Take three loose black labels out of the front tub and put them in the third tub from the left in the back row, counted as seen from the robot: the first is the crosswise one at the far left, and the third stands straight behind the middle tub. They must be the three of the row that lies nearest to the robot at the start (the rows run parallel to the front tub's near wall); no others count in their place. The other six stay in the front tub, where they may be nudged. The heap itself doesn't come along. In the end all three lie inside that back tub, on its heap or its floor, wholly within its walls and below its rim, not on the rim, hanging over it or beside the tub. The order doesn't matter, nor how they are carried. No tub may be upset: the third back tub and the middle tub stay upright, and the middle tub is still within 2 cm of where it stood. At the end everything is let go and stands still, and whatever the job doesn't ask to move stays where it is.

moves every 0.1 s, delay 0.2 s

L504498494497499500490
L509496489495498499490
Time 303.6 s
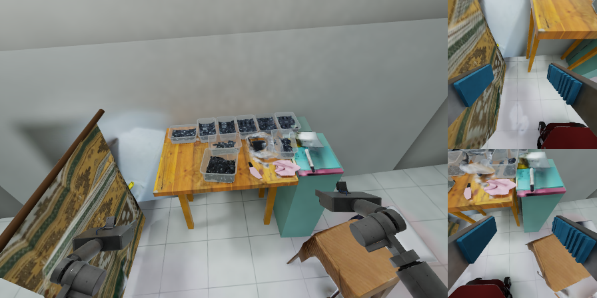C543 R589665368499568573600503498074e596626249 L398680350497567574600499505075e399628229 E500541

L516494481492497498495
L520492473488496497500
L523491469486496497500
L525491467486495498500
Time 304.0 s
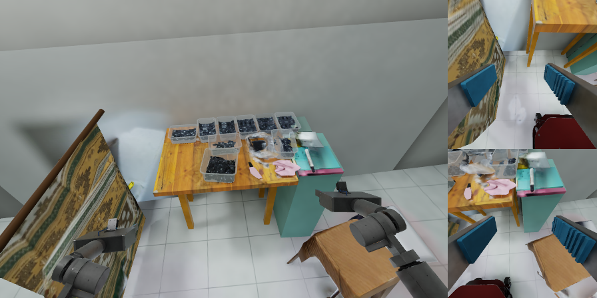C543 R589665368499568573600503498074e596626249 L403679343496575566600498508066e403629229 E500541

L526489467486495497500
L526489466485495497500e515499514
L525490467485495497500e510498516
L526489467485495498500
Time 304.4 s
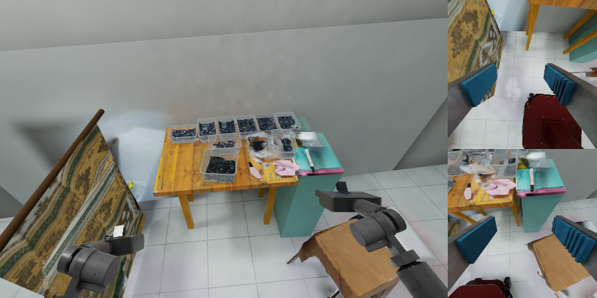C543 R589665368499568573600503498074e596626249 L414675328495588548599497515065e413629232 E500541

L526488467486495498500
L526488467486495497500e511496517
L526489466485495497500e506496519
L525489467485496498500
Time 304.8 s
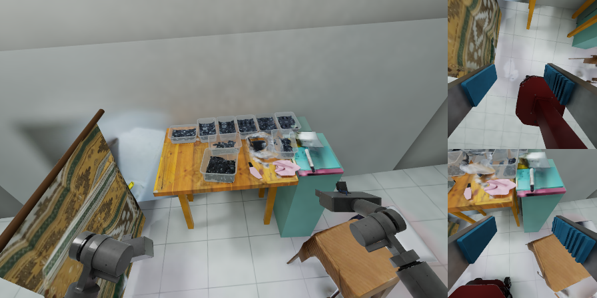C543 R589665368499568573600503498074e596626249 L426671314496596526597498523065e420627238 E500541

L524490471487496497500
L519492475489496498500
L513494484493497499500e496499510
L509495490496498499500e487501510
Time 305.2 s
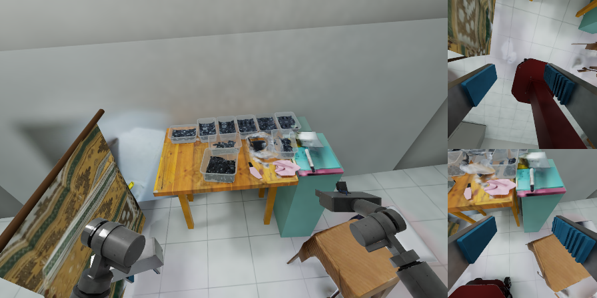C543 R589665368499568573600503498074e596626249 L435667301499600506596499529065e425625244 E500541

L503497496
L501499500
hold
hold
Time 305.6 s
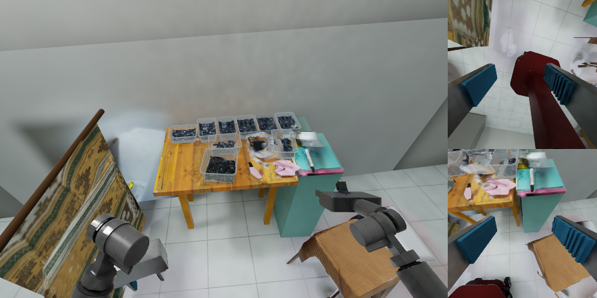C543 R589665368499568573600503498074e596626249 L439666297500600500595500531065e424625247 E500541

B505500498
B510500495
B515500493
B517500492
B518500492
B518500492
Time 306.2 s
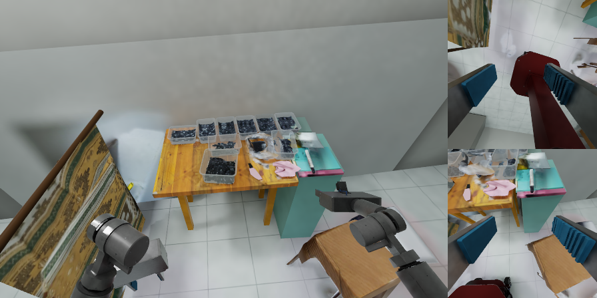C543 R589665368499568573600503498074e596626249 L439666297500600500595500531065e424625247 E500541

B518500492
B518500492
B518500491
B518499491
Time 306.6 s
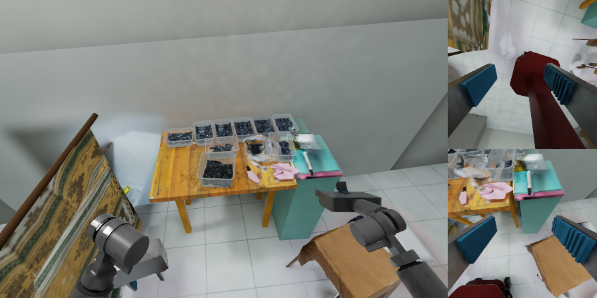C543 R589665368499568573600503498074e596626249 L439666297500600500595500531065e424625247 E500541

B518499491
B518499491
B518499492
B518499492
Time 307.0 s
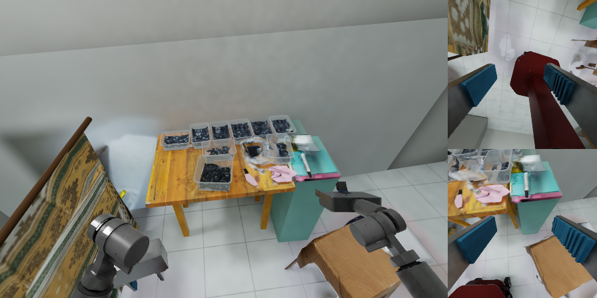C543 R589665368499568573600503498074e596626249 L439666297500600500595500531065e424625247 E500541

B518499492
B518499491
B518499491
B518499491
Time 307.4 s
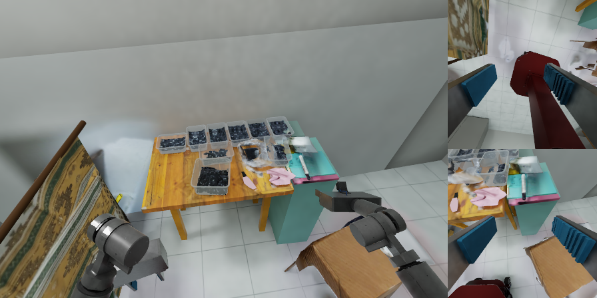C543 R589665368499568573600503498074e596626249 L439666297500600500595500531065e424625247 E500541

B518499492
B518499492
B518499491
B518499491
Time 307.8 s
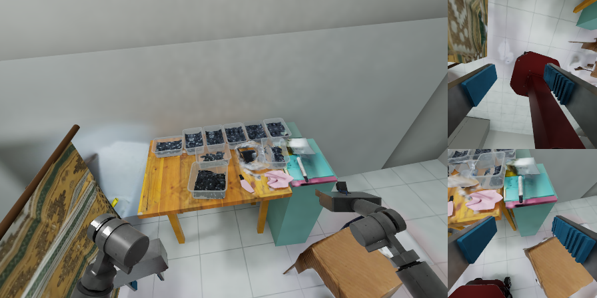C543 R589665368499568573600503498074e596626249 L439666297500600500595500531065e424625247 E500541

B518500491
B518500492
B518499492
B518499492
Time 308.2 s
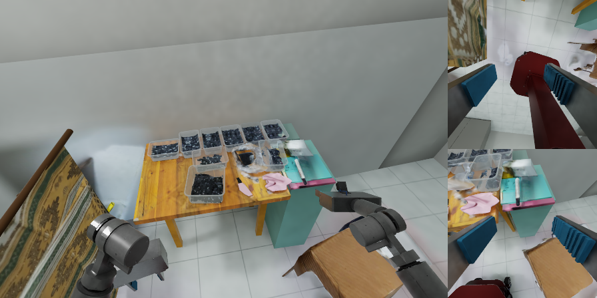C543 R589665368499568573600503498074e596626249 L439666297500600500595500531065e424625247 E500541

B518499491
B518499491
B518499491
B518499491
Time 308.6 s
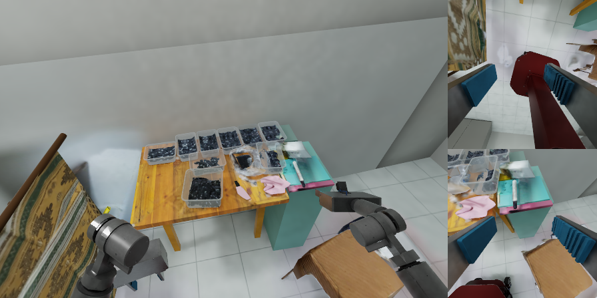C543 R589665368499568573600503498074e596626249 L439666297500600500595500531065e424625247 E500541

B518499492
B518499492
B518499492
B518499491
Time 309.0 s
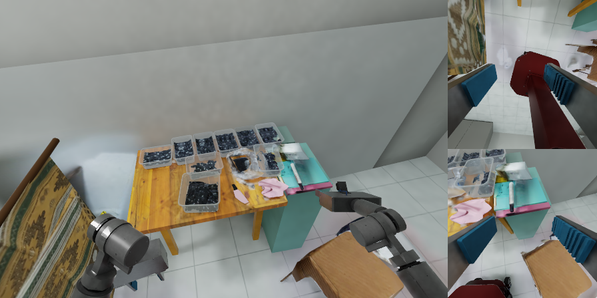C543 R589665368499568573600503498074e596626249 L439666297500600500595500531065e424625247 E500541

B518499491
B518499491
B518499492
B518499492
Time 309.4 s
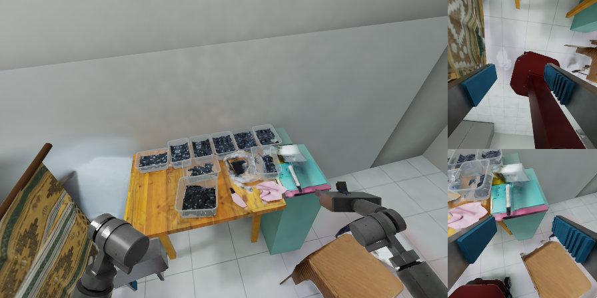C543 R589665368499568573600503498074e596626249 L439666297500600500595500531065e424625247 E500541

B518500491
B518500491
B518499491
B518499492
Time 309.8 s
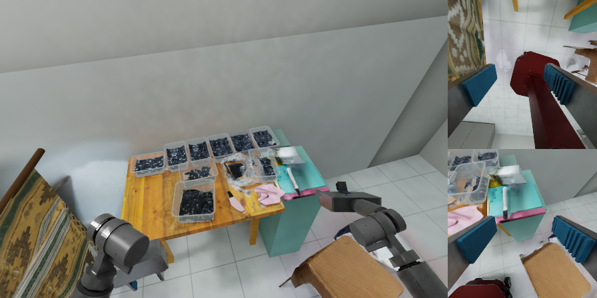C543 R589665368499568573600503498074e596626249 L439666297500600500595500531065e424625247 E500541

B518499492
B518499492
B518499491
B518499491
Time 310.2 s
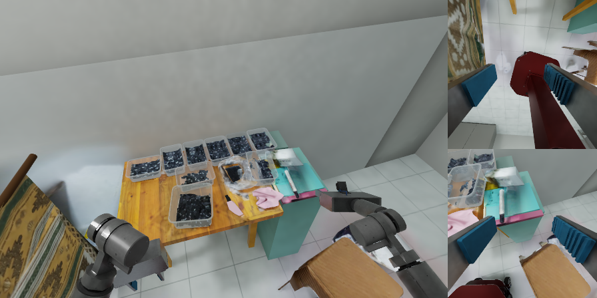C543 R589665368499568573600503498074e596626249 L439666297500600500595500531065e424625247 E500541

B518499491
B518499492
B518499492
B518499491
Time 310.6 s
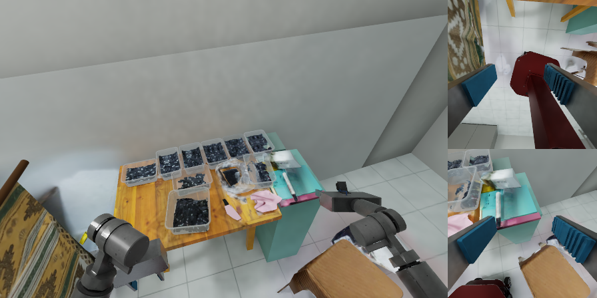C543 R589665368499568573600503498074e596626249 L439666297500600500595500531065e424625247 E500541

B518499491
B518500491
B518500492
B518500492
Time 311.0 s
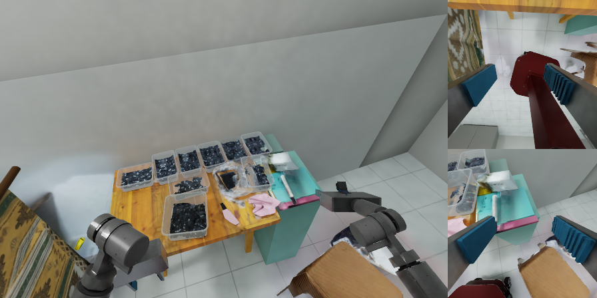C543 R589665368499568573600503498074e596626249 L439666297500600500595500531065e424625247 E500541

B518499492
B518499492
B518499491
B518499491
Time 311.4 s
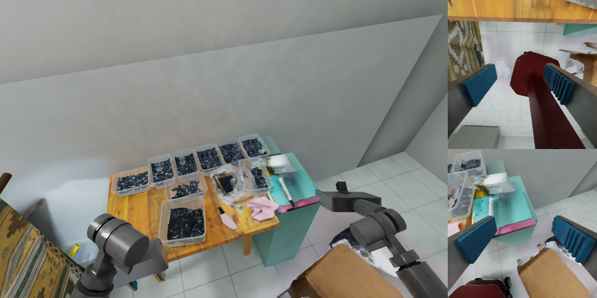C543 R589665368499568573600503498074e596626249 L439666297500600500595500531065e424625247 E500541

B518499491
B518499491
B518499492
B518499492
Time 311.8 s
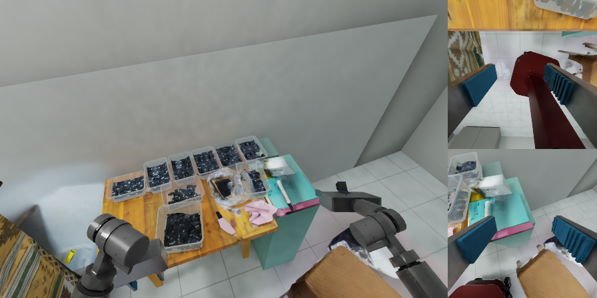C543 R589665368499568573600503498074e596626249 L439666297500600500595500531065e424625247 E500541

B518499492
B518499492
B518499491
B518500491
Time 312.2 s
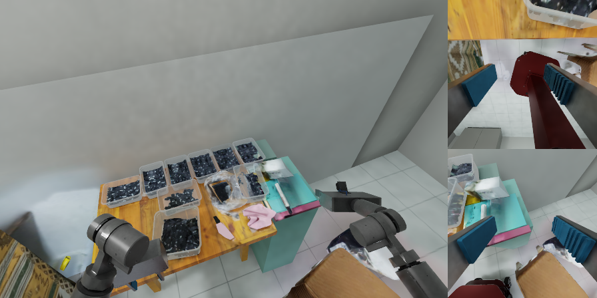C543 R589665368499568573600503498074e596626249 L439666297500600500595500531065e424625247 E500541

B518500491
B518500491
B518499492
B518499492
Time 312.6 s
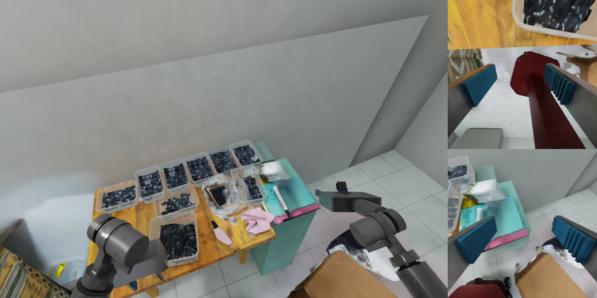C543 R589665368499568573600503498074e596626249 L439666297500600500595500531065e424625247 E500541

B518499491
B518499491
B518499491
B519499491
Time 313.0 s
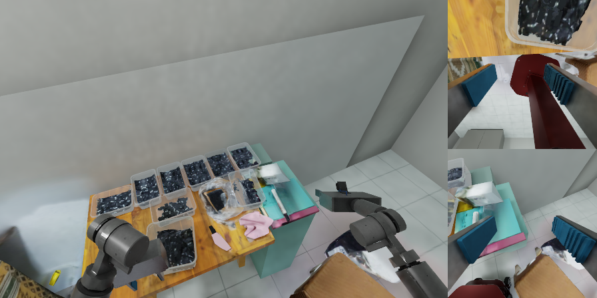C543 R589665368499568573600503498074e596626249 L439666297500600500595500531065e424625247 E500541

B519499492
B519499492
B518499492
B518499492
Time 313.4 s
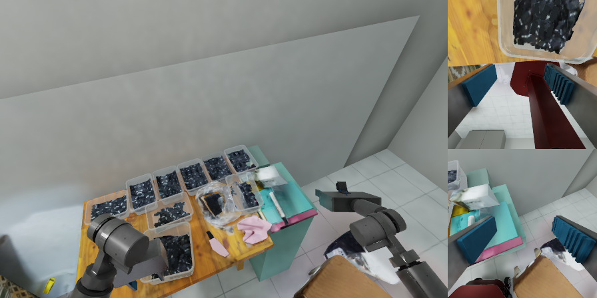C543 R589665368499568573600503498074e596626249 L439666297500600500595500531065e424625247 E500541

B518500491
B518500491
B518500491
B518499492
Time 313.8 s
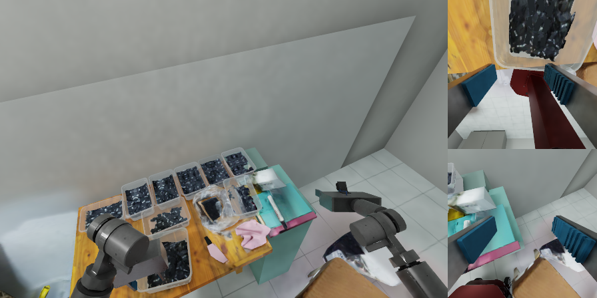C543 R589665368499568573600503498074e596626249 L439666297500600500595500531065e424625247 E500541

B518499492
B518499492
B518499491
B518499491
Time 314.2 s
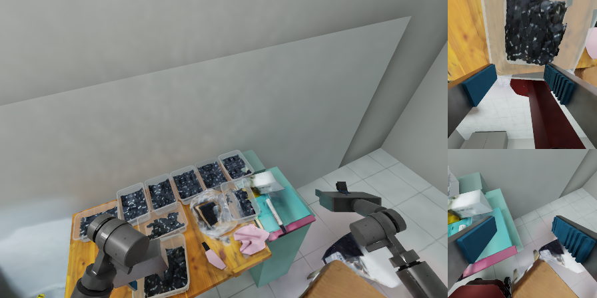C543 R589665368499568573600503498074e596626249 L439666297500600500595500531065e424625247 E500541

B513499494
B508500497
hold
hold
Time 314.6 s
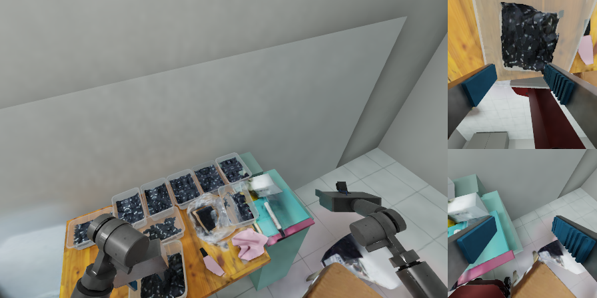C543 R589665368499568573600503498074e596626248 L439666297500600500595500531065e424625247 E500541

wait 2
L501506500
L503511501500501500500
L505521501500503500500e482504499
L506528502500504500500e476505499
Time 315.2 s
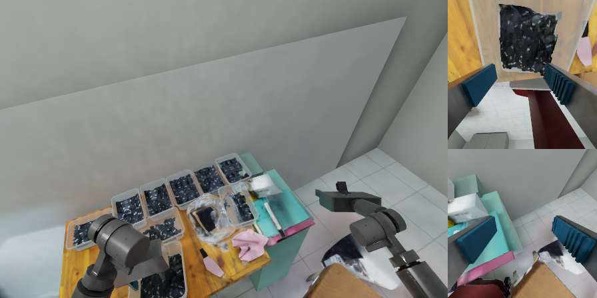C543 R589665368499568573600503498074e596626249 L439667297500600500595500531065e423625246 E500541

L503528501500504500500
L501525500500503500500
L500518499
L500511500500502500500e485501503
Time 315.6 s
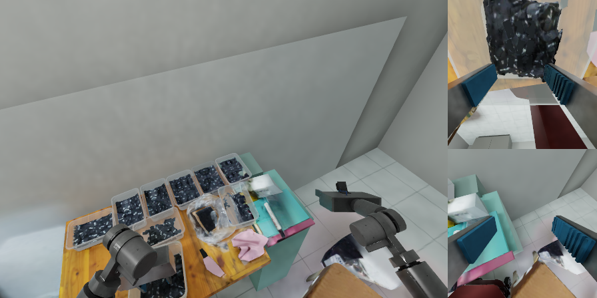C543 R589665368499568573600503498074e596626249 L442678298500600501596499526065e417627245 E500541

L500505500e487500505
hold
hold
hold
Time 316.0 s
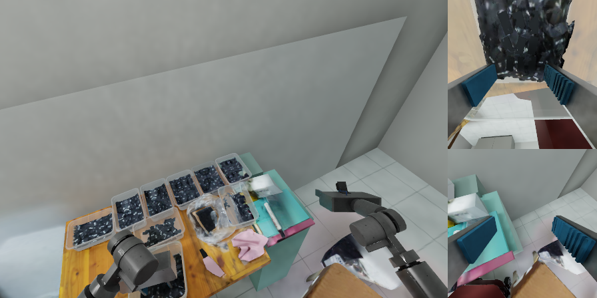C543 R589665368499568573600503498074e596626249 L441682298500600500597500524065e413627245 E500541

L500505500
L499511501
L499512501
L499512500
L500512500e489500502
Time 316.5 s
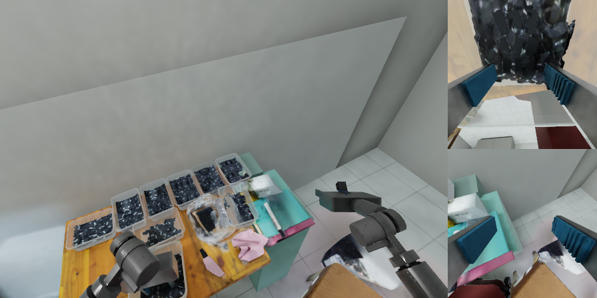C543 R589665368499568573600503498074e596626249 L442685298501600501597499524065e412627245 E500541

L500509499e489500504
L500506500
L500503500500500500470
L500501500500500500470
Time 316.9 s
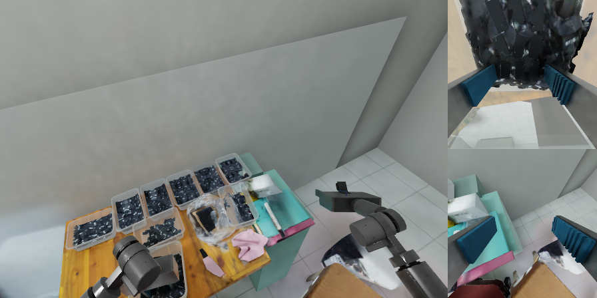C543 R589665368499568573600503498074e596626249 L441689298500600500597500524065e409628245 E500541

L500500500500500500488
hold
hold
hold
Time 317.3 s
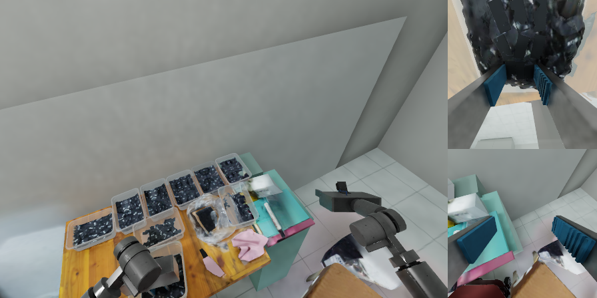C543 R589665368499568573600503498074e596626249 L441690298500600501597500524037e409628245 E500541

hold
L500497500
L500494500
L500490500
L500487500
L500486500
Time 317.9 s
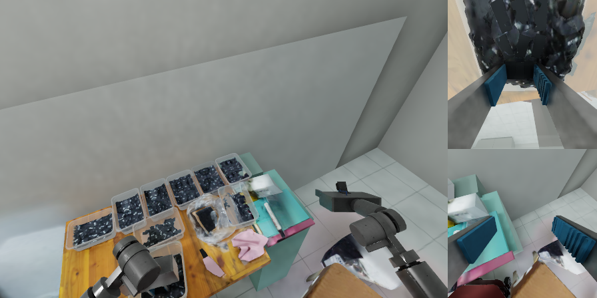C543 R589665368499568573600503498074e596626249 L441689298500600500597500524037e409628245 E500541

L500489500e496498507
L500488500e495498508
L499486500
L500486501
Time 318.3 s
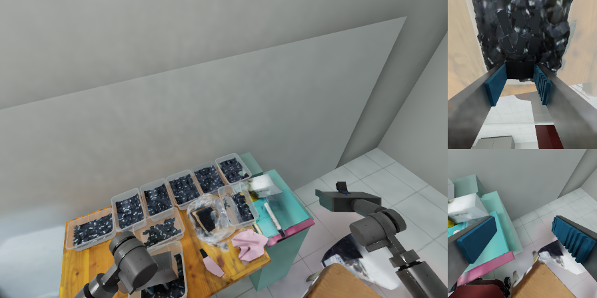C543 R589665368499568573600503498074e596626249 L441683298500600500597500524036e409627247 E500541

L500488501
L500493500
L500498500
hold
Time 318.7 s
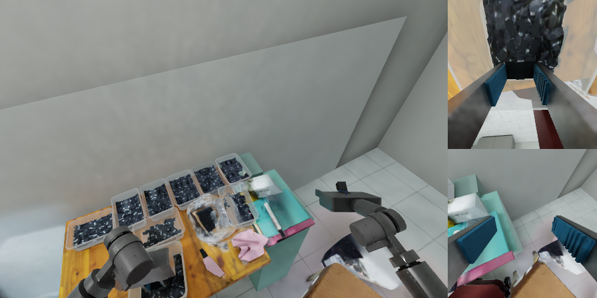C543 R589665368499568573600503498074e596626249 L441678298500600500597500524036e409627249 E500541

hold
L499492505
L498485510502499500500
L496482523505498501500
L493481535506497502500
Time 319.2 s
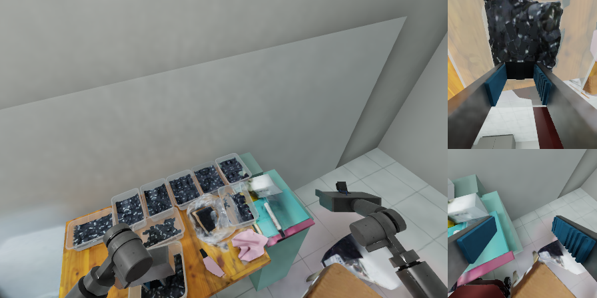C543 R589665368499568573600503498074e596626249 L441676299500600501597500524036e409626251 E500541

L491483545506496502500
L490487549506496502500
L490490550507496502500
L490493550507496503500
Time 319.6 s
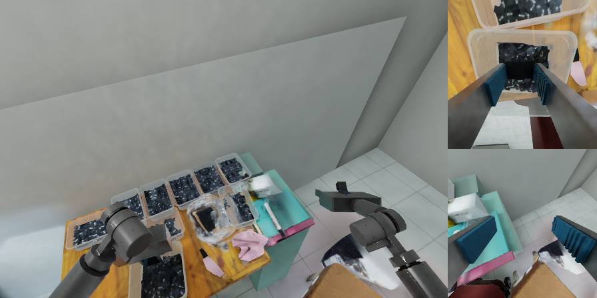C543 R589665368499568573600503498074e596626249 L437669315497600509596501529036e410622260 E500541

L490495552507496503500e493482528
L490497552507496502500e493481527
L489499552507496502500
L489500552507496502500
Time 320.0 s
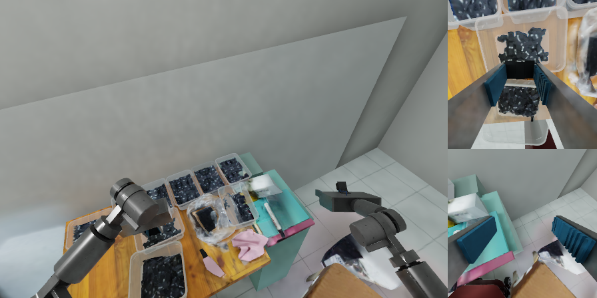C543 R589665368499568573600503498074e596626249 L433666337492598519594501534036e409615272 E500541

L489503552507496502500
L490506551507496502500
L492508544506497502500
L494508537505498502500
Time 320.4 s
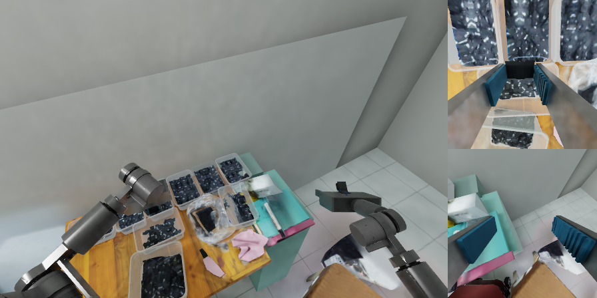C543 R589665368499568573600503498074e596626249 L427668358487595527592501540036e408607281 E500541

L496507524504498501500
L498505515503499501500
L500503507
hold
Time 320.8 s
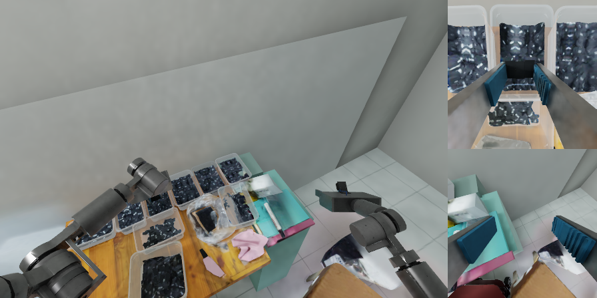C543 R589665368499568573600503498074e596626249 L424672372484593533590500543036e411601287 E500541

Le496497502
Le496498502
hold
hold
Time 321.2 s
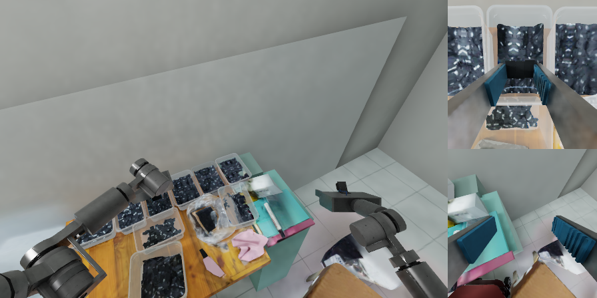C543 R589665368499568573600503498074e596626249 L425673373484593534590500543036e411599288 E500541

hold
hold
L499506502
L497513505
L498519505
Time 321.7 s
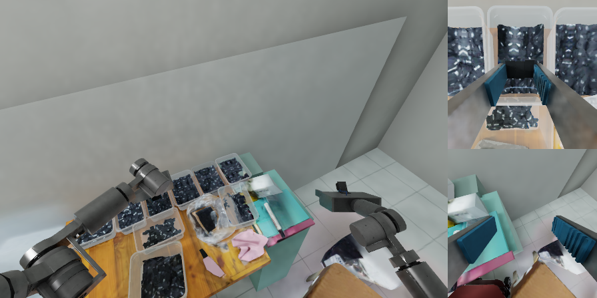C543 R589665368499568573600503498074e596626249 L424673373484593534590500543036e411599288 E500541

L499522504
L500518502
L500514501
L500508501
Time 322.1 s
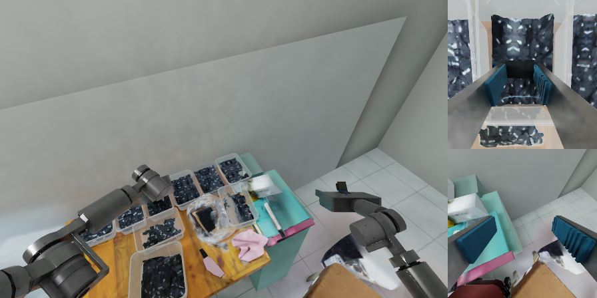C543 R589665368499568573600503498074e596626249 L423682374483593533590500544036e413597290 E500541

L500504501
hold
hold
hold
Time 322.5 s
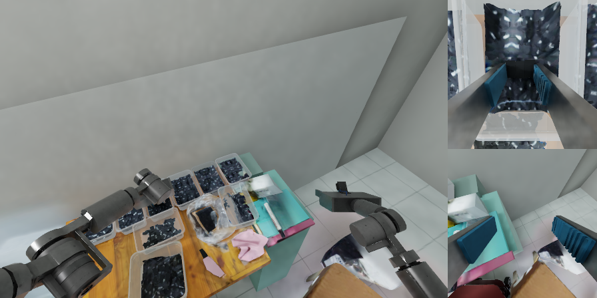C543 R589665368499568573600503498074e596626249 L423685374484593534590500543036e415596290 E500541

hold
L500500500500500500509
L500500500500500500509
hold
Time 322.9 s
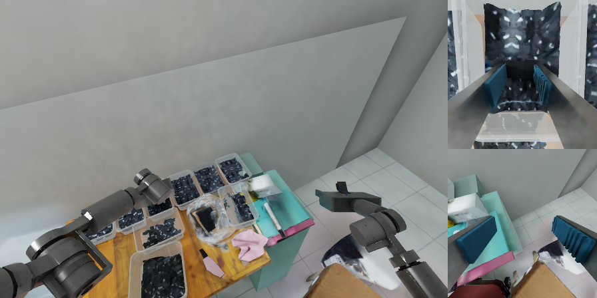C543 R589665368499568573600503498074e596626249 L423685375484593534590500543039e415595290 E500541

hold
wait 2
L501494499
L501488499
L501477496
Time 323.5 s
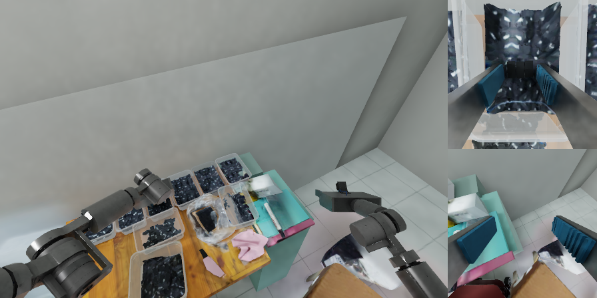C543 R589665368499568573600503498074e596626249 L423684375484593534590500544045e415596290 E500541

L501468493
L503467490
L505469487
L504478489
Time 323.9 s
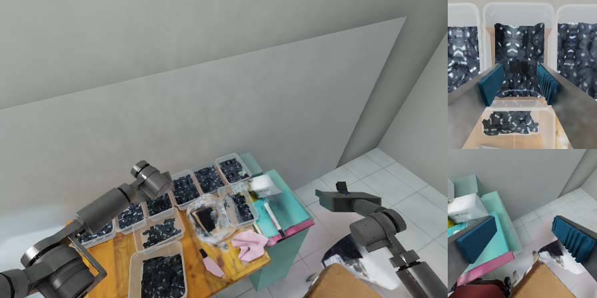C543 R589665368499568573600503498074e596626249 L425673373484593534590500543045e411599288 E500541

L502487492e492500501
L501493496e493498502
hold
hold
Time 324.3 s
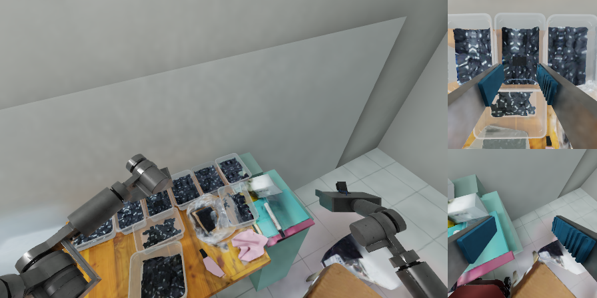C543 R589665368499568573600503498074e596626249 L426665369484593534590500543045e409601287 E500541

hold
hold
hold
hold
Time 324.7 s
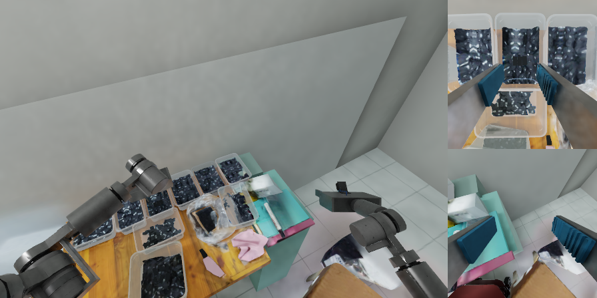C543 R589665368499568573600503498074e596626249 L426665369484593534590500543045e408601287 E500541

hold
hold
hold
hold
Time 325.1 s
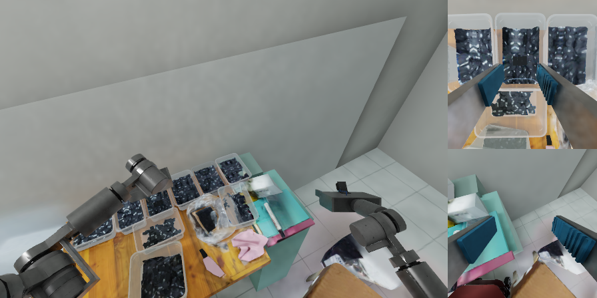C543 R589665368499568573600503498074e596626249 L426665369484593534590500543045e408601287 E500541

hold
hold
hold
